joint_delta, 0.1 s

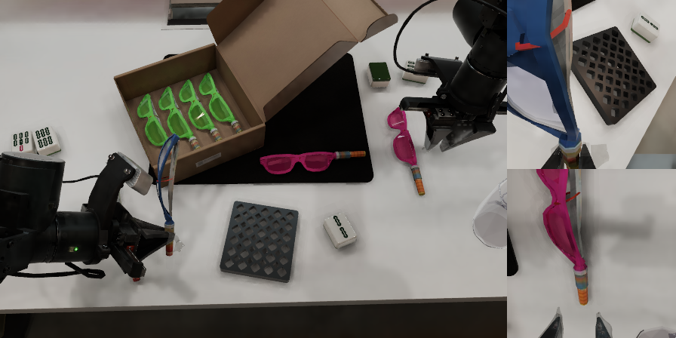R joints 1 135 124 -86 -7 -2, 427 -277 73, -14 11 -98, 3 -99 -12, 22. L joints -14 87 37 -4 40 11, 288 120 66, 25 -74 -63, -68 -60 43, 9. Camera 72 3 603, 51 -1 -86, -1 -100 0

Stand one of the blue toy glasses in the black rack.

R498529533458491491499 L502525516525551605491
